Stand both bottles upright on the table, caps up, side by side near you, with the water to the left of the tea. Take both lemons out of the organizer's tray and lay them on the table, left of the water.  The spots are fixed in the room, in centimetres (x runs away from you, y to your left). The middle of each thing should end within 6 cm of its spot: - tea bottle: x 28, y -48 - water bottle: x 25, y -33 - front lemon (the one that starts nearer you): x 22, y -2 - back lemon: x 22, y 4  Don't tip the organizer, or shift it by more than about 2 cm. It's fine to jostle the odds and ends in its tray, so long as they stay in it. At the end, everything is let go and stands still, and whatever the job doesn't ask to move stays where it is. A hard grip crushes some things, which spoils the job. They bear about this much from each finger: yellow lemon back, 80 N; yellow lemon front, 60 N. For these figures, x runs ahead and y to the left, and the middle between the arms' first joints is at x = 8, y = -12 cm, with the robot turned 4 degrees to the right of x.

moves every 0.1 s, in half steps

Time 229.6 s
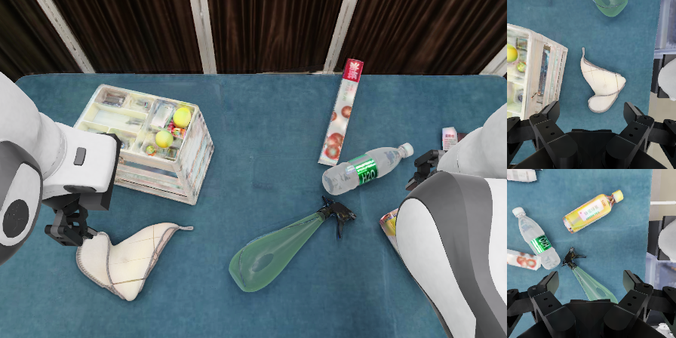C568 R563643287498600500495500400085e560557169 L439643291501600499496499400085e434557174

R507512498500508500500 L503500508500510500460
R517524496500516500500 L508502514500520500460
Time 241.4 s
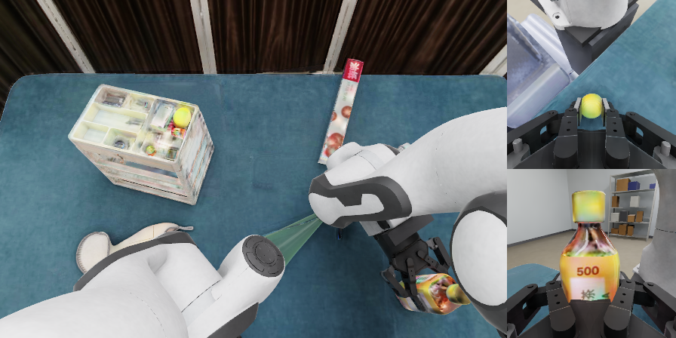C568 R589688258552514416415501448056e567573262 L475710245465588469433500574025e452552224

R505502493 L505508504
R503502493 L505504504
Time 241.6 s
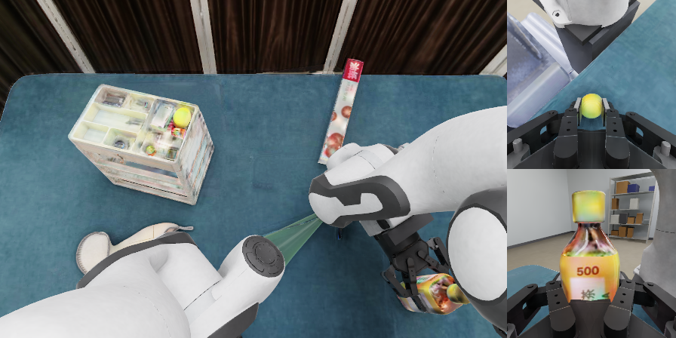C568 R589688258552513416415501448056e567574262 L475710245465588469433500574025e452552224

R500502494 L503502503
R500502494
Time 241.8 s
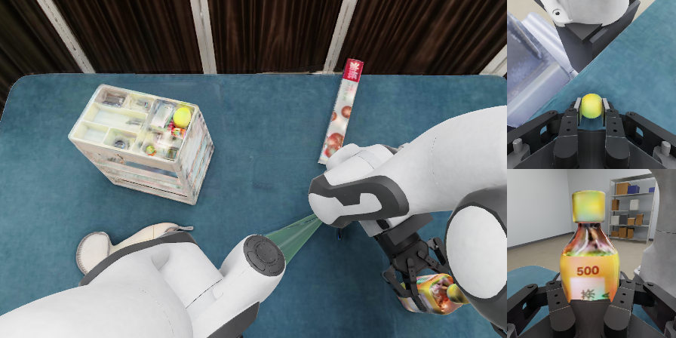C568 R590688258552512416415501448056e567574263 L475711245466588469432500574025e453553225

R500502494
R500502494
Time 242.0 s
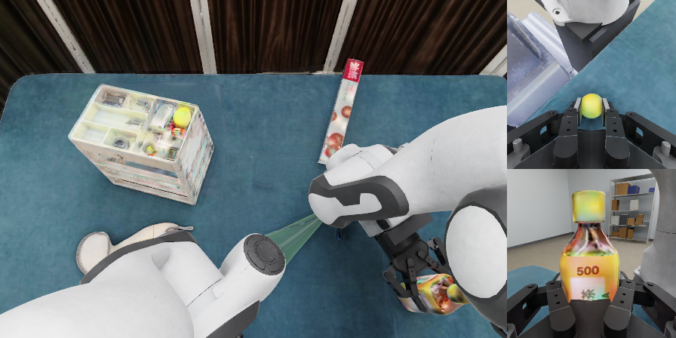C568 R590688258552512416415501448056e567574263 L475711245466588468432500574025e453553225

R500500494
R500500496
R500500496
R500500496
R500500496
R500500496
R500500496
R500500496
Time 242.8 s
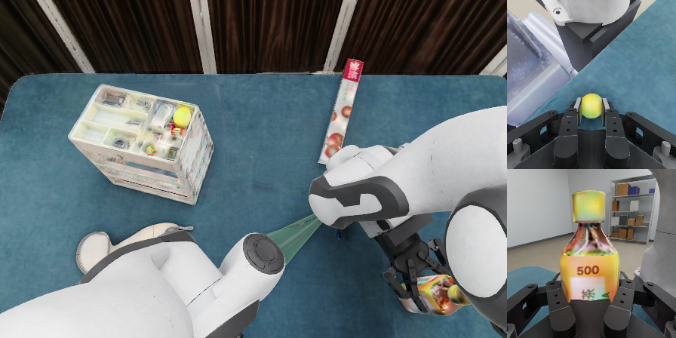C568 R590688257552511416415500447056e567574263 L475711245466588468432500573025e453553225

R499500497
hold
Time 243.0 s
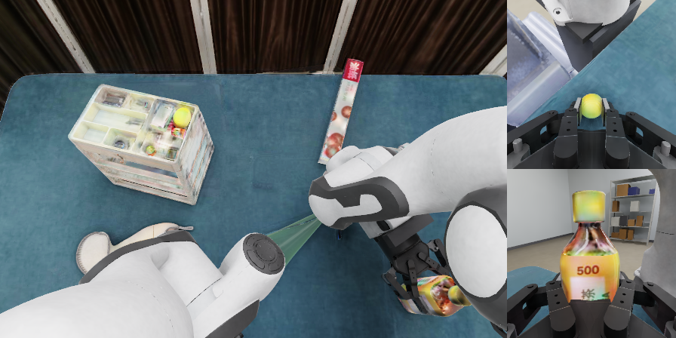C568 R590688257552511416415500447056e567574263 L475711245466588468432500573025e453553225

hold
hold
hold
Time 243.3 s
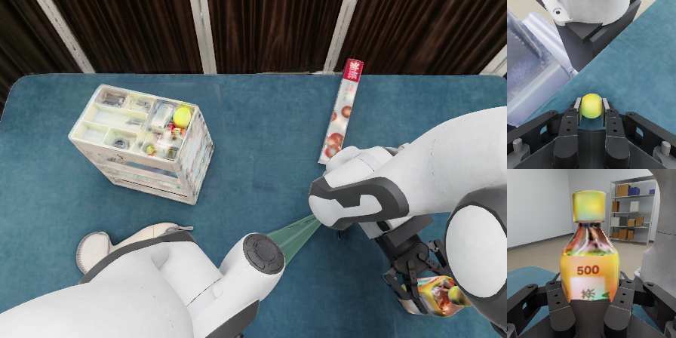C568 R590688257552511416415500447056e567574263 L475711245466588468432500573025e453553225

R497500501502502501529 L499498497500502500517
R497500501502502501529 L499498497500502500517
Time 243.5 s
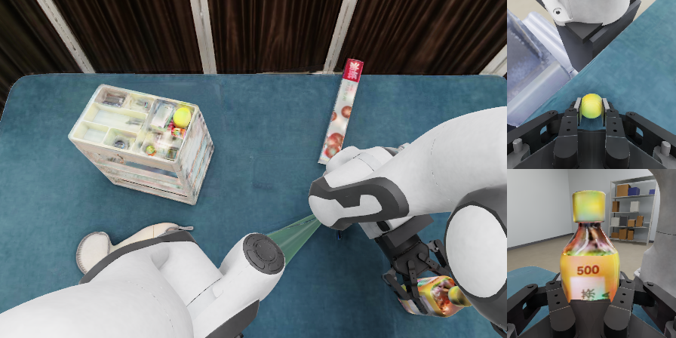C568 R590688257552511416415500447056e567574263 L475711245466588468432500573025e453553225

R497500501502502501529 L499498497500502500517
R499500504504502501521 L499498497500502500511
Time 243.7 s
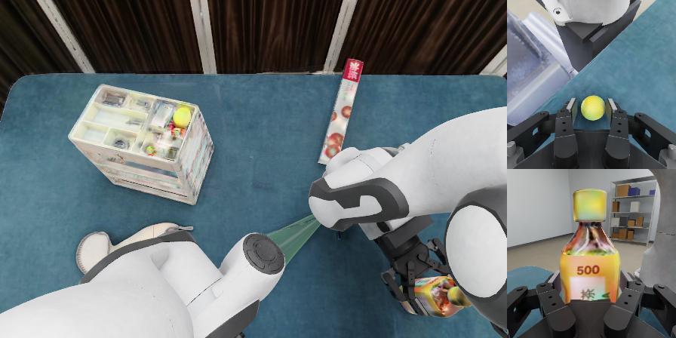C568 R590688256552511416415499447072e567574263 L475711245466588468432500573040e453553225

R487488523504502501513
R476476540503502499505
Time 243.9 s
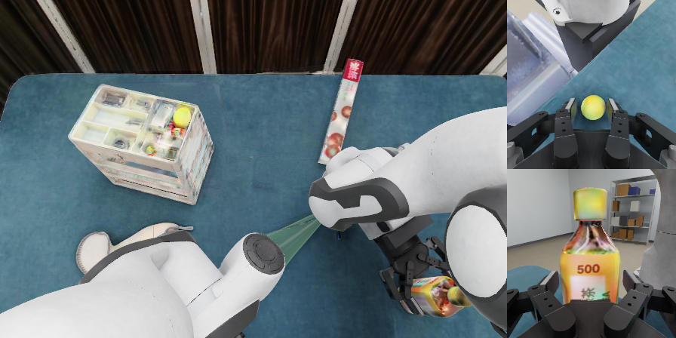C568 R590689257552512416415499447085e567574263 L475711245466588468432500573042e453553225

R455454577502502501500 L504476501
R436432606502500501500 L507454505
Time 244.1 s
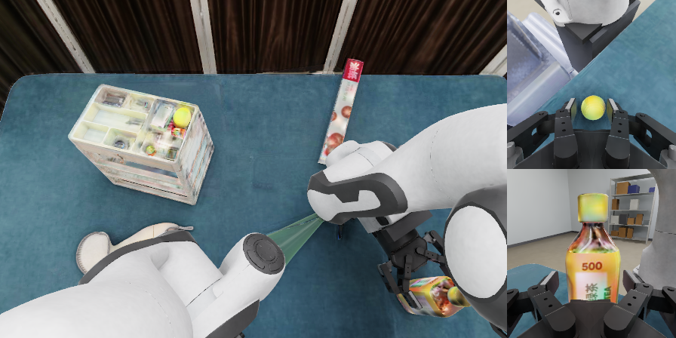C568 R588687261552513415415499448085e566574263 L475710245465588468432500574042e452552224

R429430627506490517500 L514414514
R432438637510478534500 L520380525501498498500
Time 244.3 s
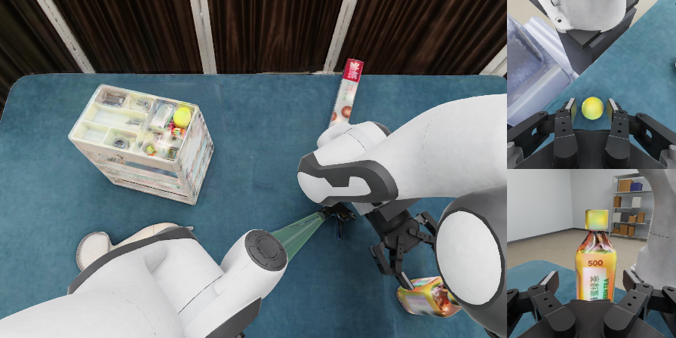C568 R585684268553515416416498446085e565574263 L475707245465588468432500574042e451552222

R449454622512472546500 L521354547505492493514
R466466605515468551500 L516342564507488488514
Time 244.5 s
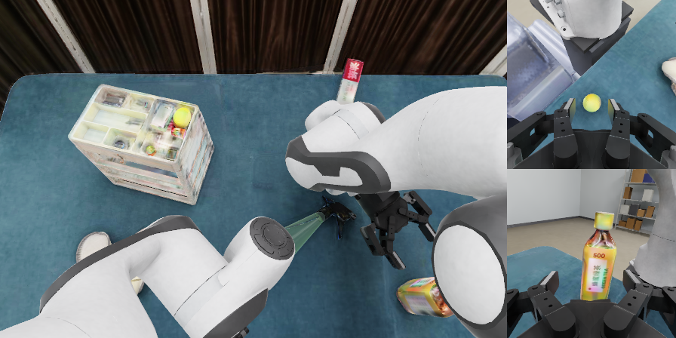C568 R579681280556527422421488439085e562571260 L478695249466588468431500573049e443550213

R484482590517464556500 L502342584510480480511
R496492582519462557500 L488348598511474476500
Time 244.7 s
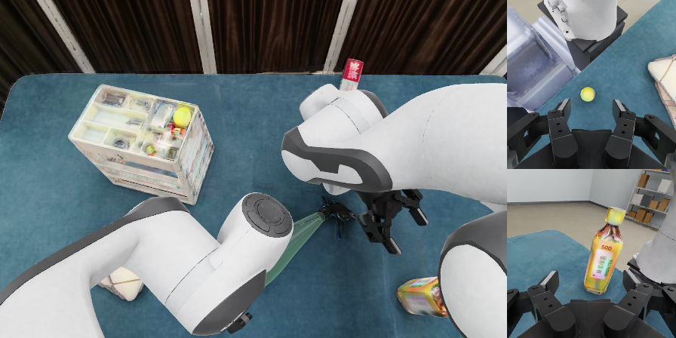C568 R577681287557539428429479432085e562568257 L479684255471591469428502570056e436549206

R503496576519462557500 L481356604510470474500
R506496569519460557500 L479362605509470476500
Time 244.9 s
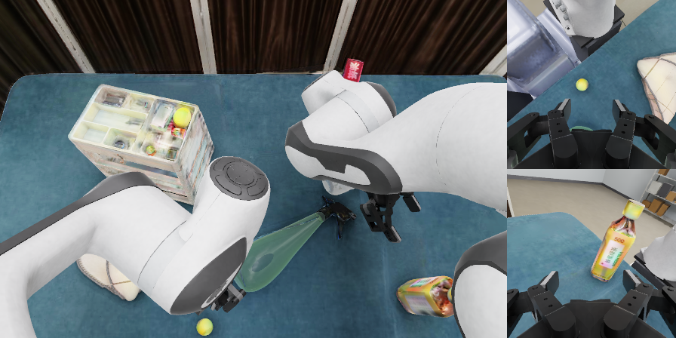C568 R577682293556552435439472425085e563565253 L477673263480593470424505564056e430550200

R504496566521460555500 L480364606509470476500
R503494563521460555500 L482366607509470478500
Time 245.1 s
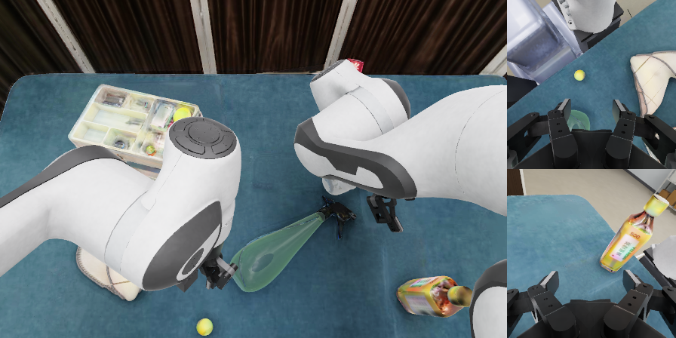C568 R577683299553564443452468419085e564562249 L476663270489595471419508559056e427551196

R500494562521460555500 L484374614509470478500
R496494561520460555500 L481380621509470478500
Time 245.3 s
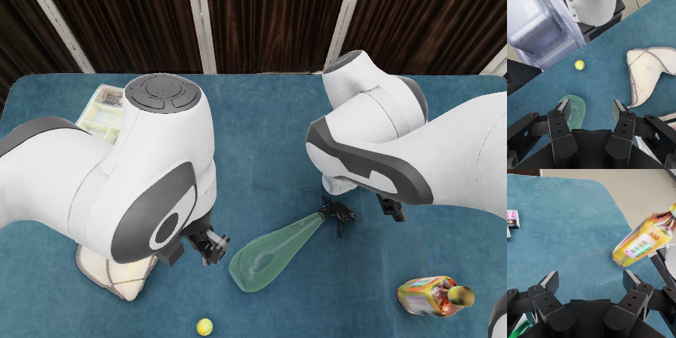C568 R578684304549571451462467414085e564560246 L475655276495596473417511554056e425551194

R490496558519462557500 L479402638507470477500
R487496557518464558500 L477420650507470477500
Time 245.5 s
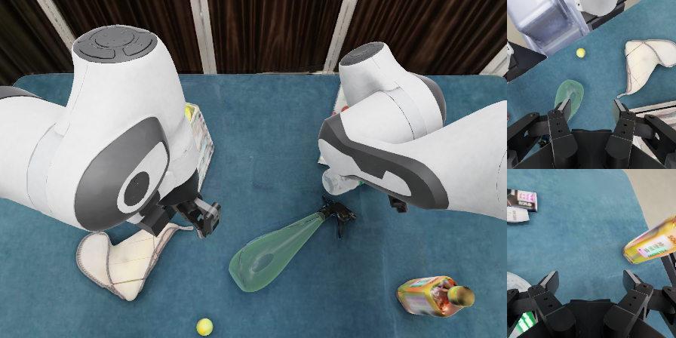C568 R578684311541583461480467408085e565558242 L474644288506597478413516547056e425551195

R487498557520464559500 L473450665504470478500
R486498559520464559500 L473476676503470480500
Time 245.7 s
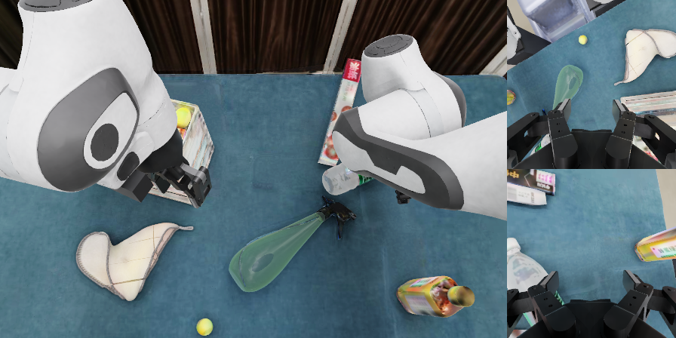C568 R577685316530590469494469405085e566557239 L472639298515597481411521541056e426550199

R486498559520464559500 L473504687505472482500
R485498561518464558500 L474522694505472482500
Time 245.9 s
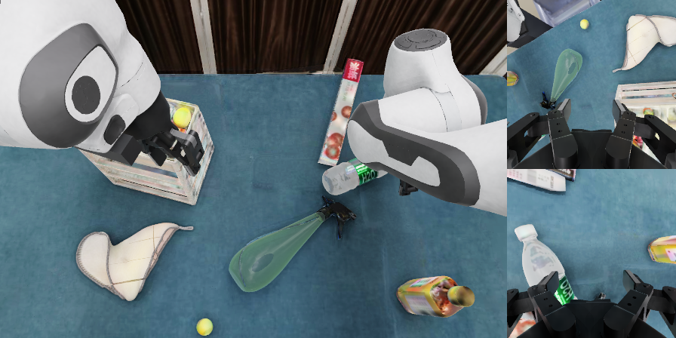C568 R577685321518595476507474404085e568557238 L470638310522596484410526535056e428550206

R483500562518464558500 L475532692504474484500
R481502566518464558500 L474534689506474485500
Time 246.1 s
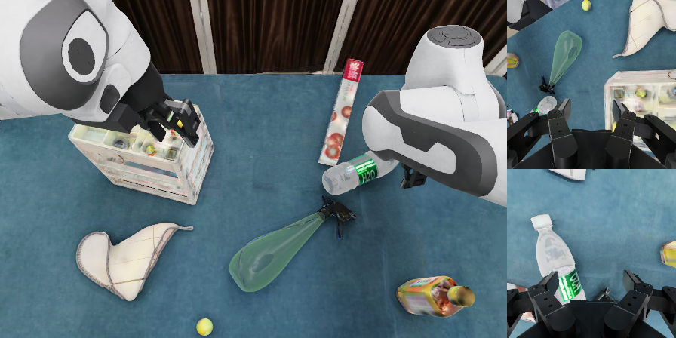C568 R577686325506598481519481404085e570557238 L468639322529595487410531529056e432549214

R480504567517466556500 L478548657504480491500
R479506571516468553500 L480562623502486494500
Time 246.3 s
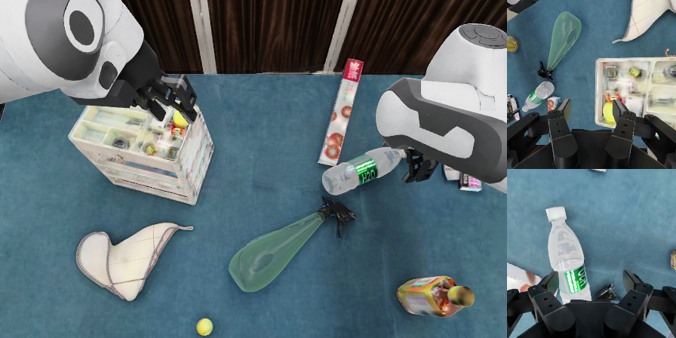C568 R577685328497599485527486405085e571557238 L467641330532594490409534526056e434550221

R479506565512474546500 L486564580501492498500
R478506556510480536500 L491560552
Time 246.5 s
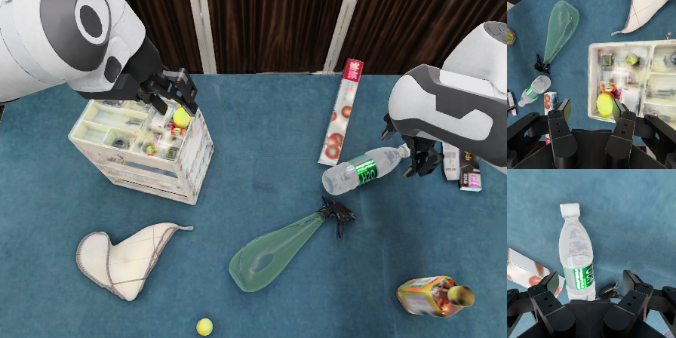C568 R577686332485598488537495407085e575559240 L467646336534594490409535524056e437551227

R478504541505488526500 L491542533
R478502530502494516500 L490524526
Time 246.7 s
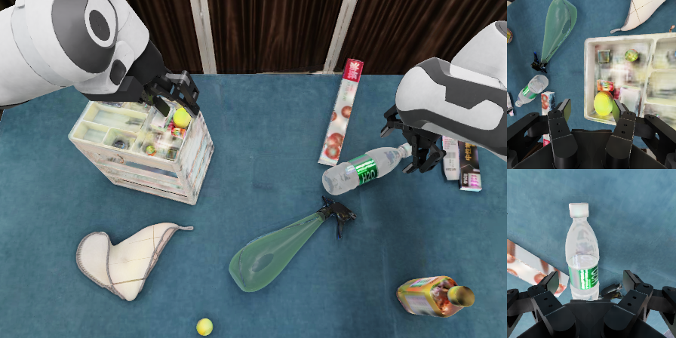C568 R577687334480597489540498408085e577560242 L467649337534594490409535524056e438552230

R477498521502496511500 L489512522
R476494517501498509500 L489508522
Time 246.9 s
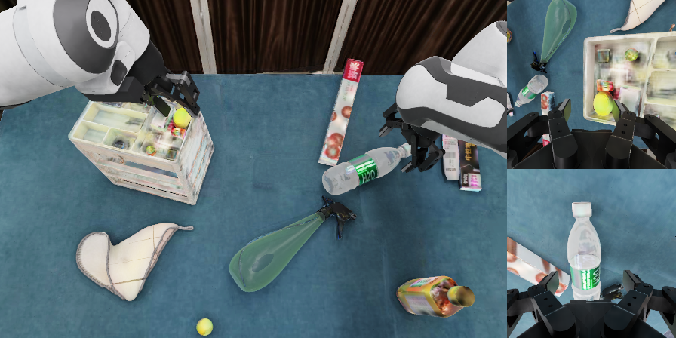C568 R576687335479597489540499409085e577560242 L467649337534594490409535524056e438552230

R479492515500498506500 L489508522
R482492514500500506500 L489508522
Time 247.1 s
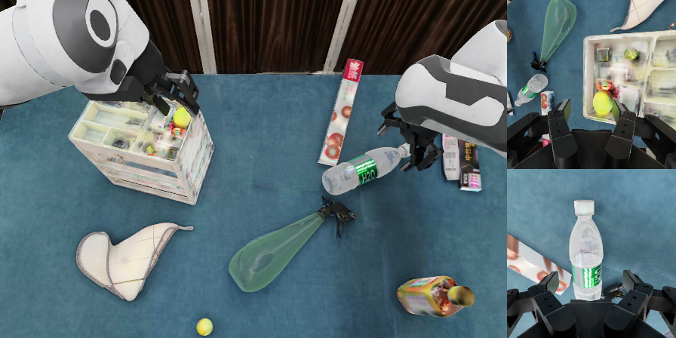C568 R575687335479597490541499409085e577561242 L467649338534594491409535524056e438552230

R487494512 L491510518
R492498505 L494508515
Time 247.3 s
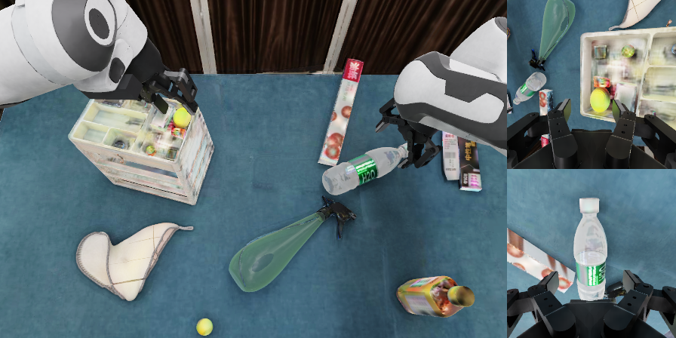C568 R574686337477597491541501409085e578561243 L466650339534594491409535523056e438552231

L499508508
R500500496 L500504504
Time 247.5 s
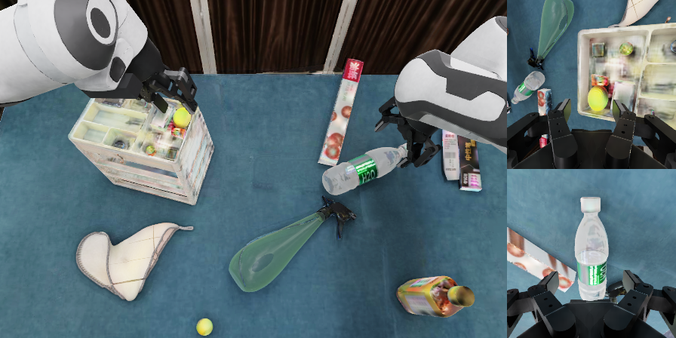C568 R574687337477597490540500409085e578561243 L466650340533594491409534523056e439552232

R500500496
hold
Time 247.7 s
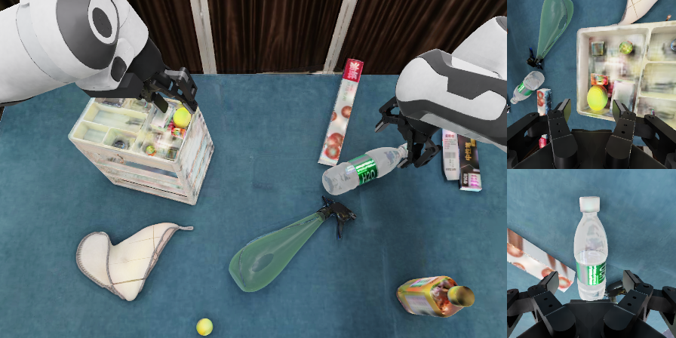C568 R574687337476597489541500409085e578561243 L466651340533594491409534523056e439553232

L501496498
L501496496
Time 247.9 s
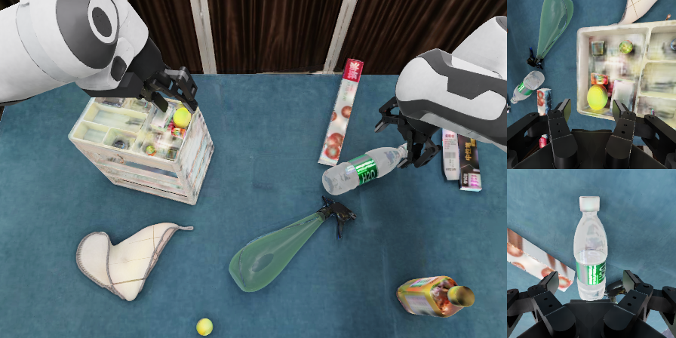C568 R574687337476597489541500409085e578561243 L466650341533594491409534523056e439553232

L501498496
L501498496
L501498496
L501498496
L501498496
R493516495 L501506496
R484534492 L501512496
R475560488 L501520496
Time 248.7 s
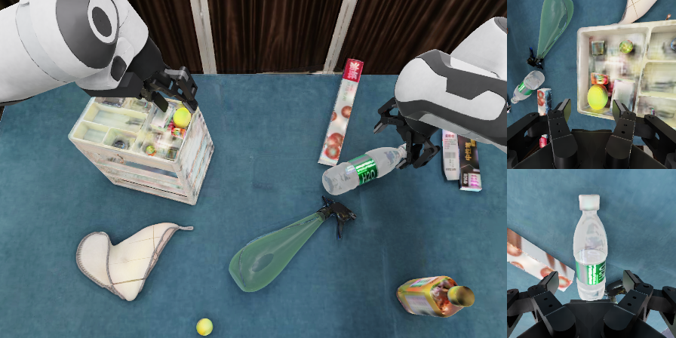C568 R573688336476596488541499409085e579562244 L466650341533594491409534523056e439553232

R466582487 L501528496
R468592490 L501532496
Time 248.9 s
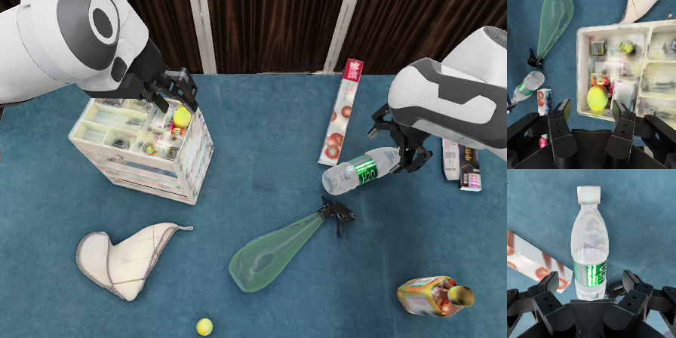C568 R570693335475596488542499409085e579563246 L466651340533594491409535523056e439553233

R473594492 L501532498
R481590493504502495500 L501526498
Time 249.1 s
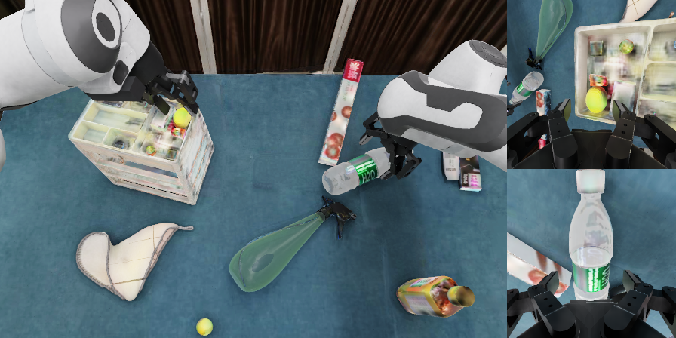C568 R567699334473596488542500409085e580565249 L466653340533594491409535523056e439553233

R490588494503504493500 L501518498
R496578494504502491500 L500512496
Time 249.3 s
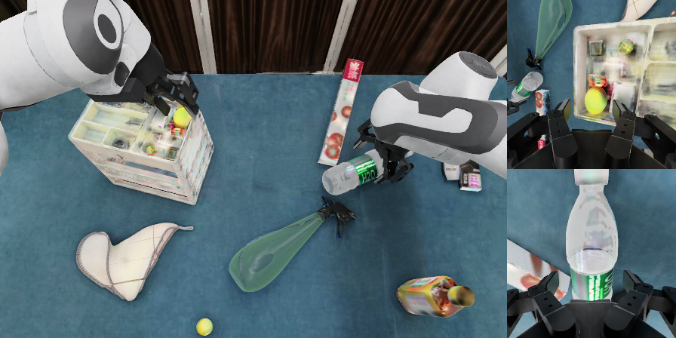C568 R566704333473595488541500409085e582567251 L466654340533594491409535523056e439553233

R500570496504502491500 L497510490
R503550499504502491500 L495510479
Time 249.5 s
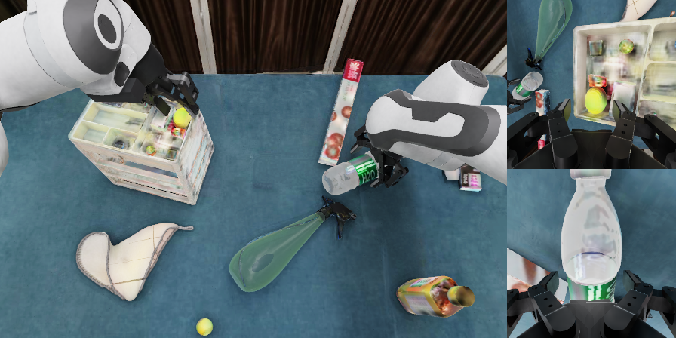C568 R565709333472595488541500409085e582569253 L466654340533594491409535523056e439553233

R506532500504502491500 L493510469
R508520501504502491500 L489506455
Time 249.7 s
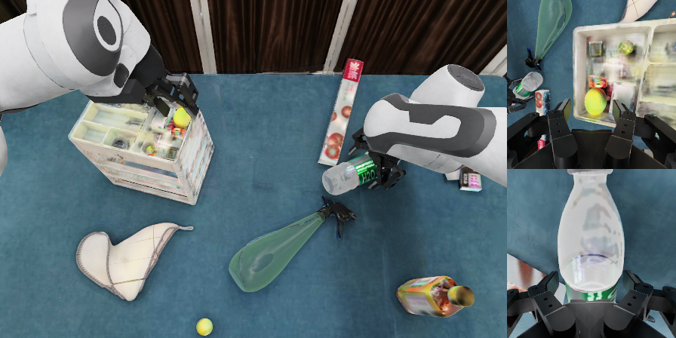C568 R565710333472595487541500409085e583570254 L466654340534594491409535523056e439553233

R509512504504502489500 L487506444
R509510504504502489500 L484506436
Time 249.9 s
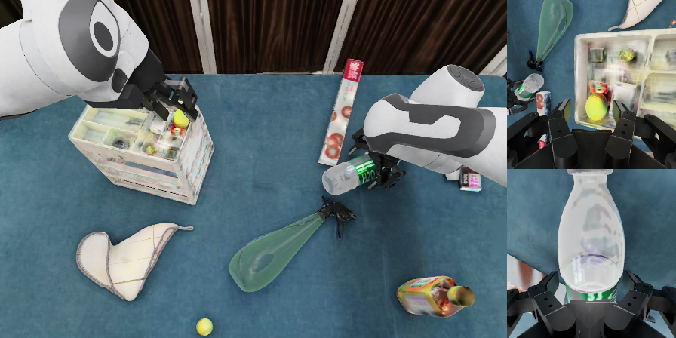C568 R565711333473595488541500409085e583570254 L465654337534593491409536522056e438552230

R510510502504502491500 L480506434
R507510498503502493460 L481506439
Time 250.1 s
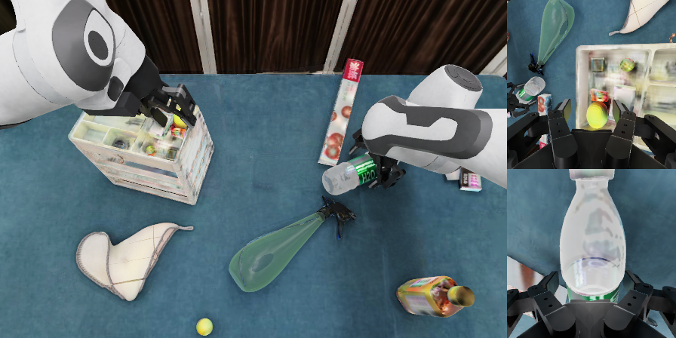C568 R566711334475596489541500409083e582570255 L465654334535593491409536522056e437551228

R505508498502500494460 L482508446
R503504497501500496460 L485508460
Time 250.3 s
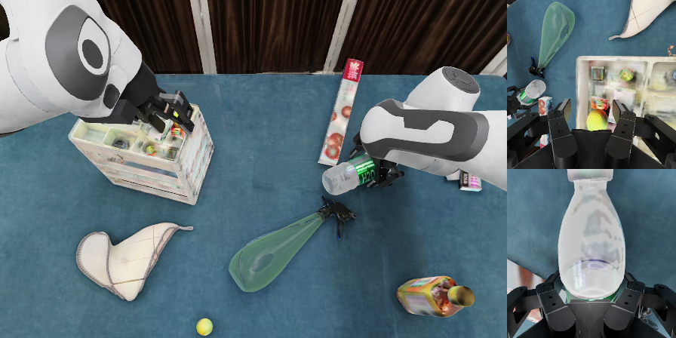C568 R566712333476597489541500409068e582570255 L464653331535593491410536523056e436551225

R501502496501500498460 L487508472
R501498498500500500460 L488504480
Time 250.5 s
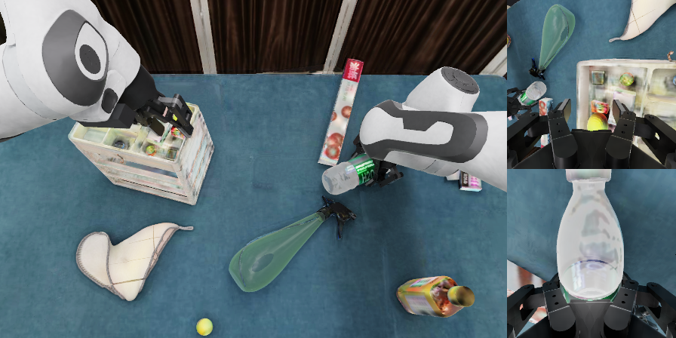C568 R566712333477597489541500409060e582570255 L464653330535593491410536523056e435550224

R501500498500500500460 L490500487
R500484494500500500460 L490488492
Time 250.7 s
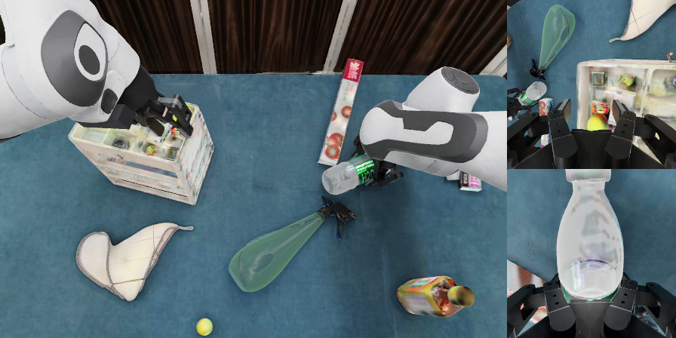C568 R566712333477597490541500409059e582570255 L464653329535593491410536523056e435550223

R500466489500500500460 L491478495
R502434479496506494460 L493470497
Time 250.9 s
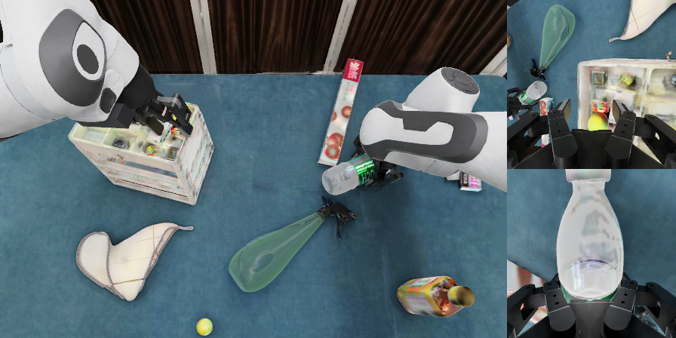C568 R566712333477597489541500409059e582570255 L464652330535593491410536523056e435550223

R501404470494512487490 L493466497
R503378465490516481490 L494470500
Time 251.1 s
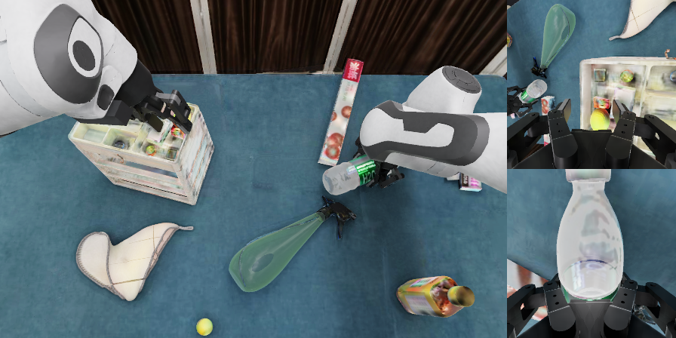C568 R566708332479597489537498407059e580567252 L464650330536593493410536524056e434550222

R501364460488518476490 L496478500498498506500
R502376462488516476490 L495490513495498507479
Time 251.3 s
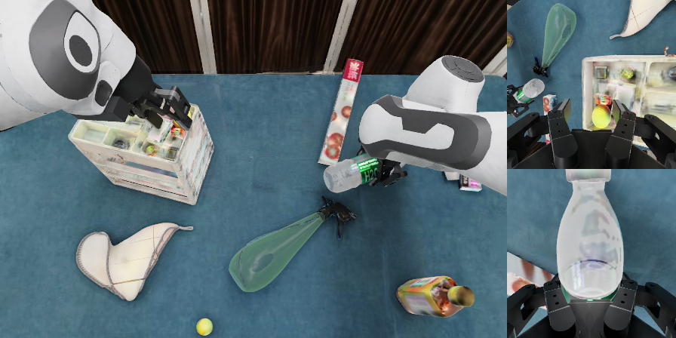C568 R566701330483598488532494406059e576563247 L464648331536593493410536525055e434550222

R503394465489512479490 L495498524495498509479
R504426472492508486490 L495502535494498510482
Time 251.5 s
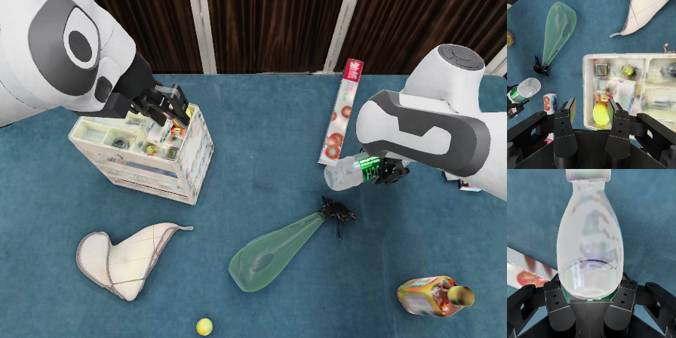C568 R566695329487598487529491405059e573560244 L464647332536593494410536525044e434550222

R506452479494504493490 L495508545494496510492
R508468484495502496490 L495518545494496510500
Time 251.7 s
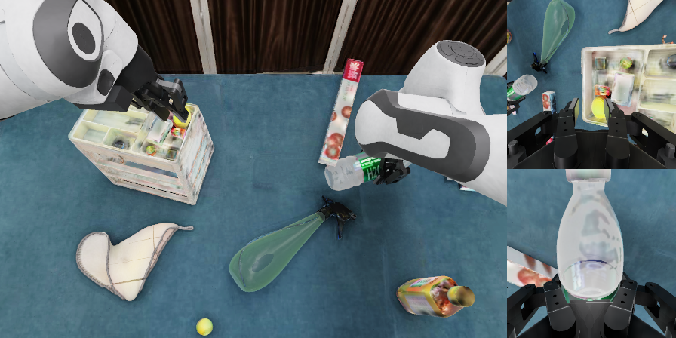C568 R566692327490599487527490404059e571559241 L464647335535594494410535525035e436551225

R507476488 L497526542494496510500
R505476491 L496528526495496509500
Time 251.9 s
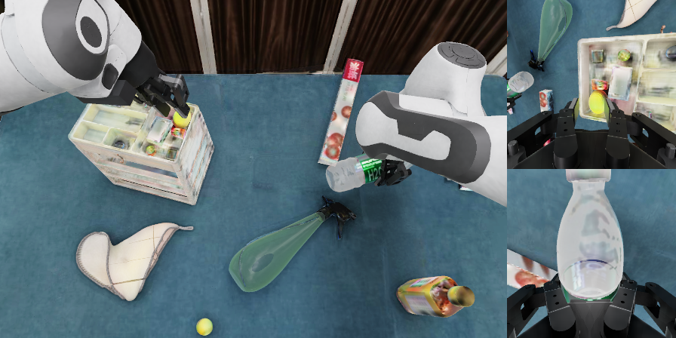C568 R566693327490598486527489404059e571559241 L465649338533594494409534525036e437551228

R502474494 L497528518495496507500
R501474496 L496520511495496507500
